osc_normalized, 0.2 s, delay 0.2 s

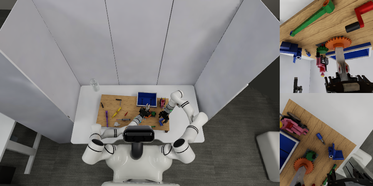R 309 -201 213, -19 21 -96, -85 -53 5, 53. L 400 -78 202, 74 -50 -45, 56 83 0, 22. Camera -162 13 1510, 48 -2 -87, -1 -100 2

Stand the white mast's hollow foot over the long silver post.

[0.000, 0.000, 0.000, 0.000, 0.000, 0.000, -0.75, -0.001, 0.002, -0.021, 0.000, 0.000, 0.000, 1.00]
